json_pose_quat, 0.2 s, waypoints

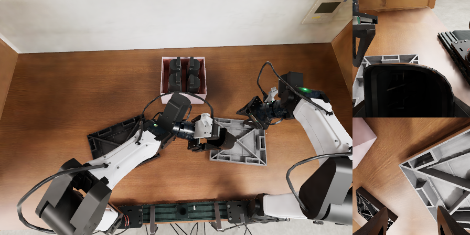R 321 -228 135, 17 51 -84, -61 -62 -50, 44. L 228 -115 186, -18 -91 -37, -98 19 0, 61. Camera 66 22 794, 37 -1 -93, -4 -100 -1
{"right": {"position": [0.321, -0.228, 0.135], "rotation": [0.279, -0.899, 0.338, 0.009], "gripper": 0.044}, "left": {"position": [0.228, -0.115, 0.186], "rotation": [0.432, 0.526, -0.640, 0.356], "gripper": 0.061}}

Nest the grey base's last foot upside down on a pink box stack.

{"right": {"position": [0.353, -0.182, 0.193], "rotation": [0.423, -0.832, 0.346, 0.090], "gripper": 0.049}, "left": {"position": [0.237, -0.071, 0.216], "rotation": [0.471, 0.424, -0.627, 0.453], "gripper": 0.054}}
